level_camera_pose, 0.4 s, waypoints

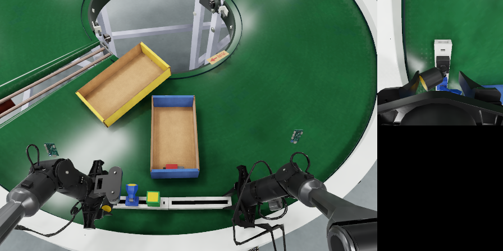R 153 832 218, -55 83 -2, -4 0 100, 30. L -165 791 210, 34 94 2, 0 -2 100, 65. Camera 850, 5 88 48, 100 -5 0
R538708304445583498496500600030 L459698302534594502500498600065

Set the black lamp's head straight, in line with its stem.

R538708300445583491485500599000 L459693307534594505499495600047
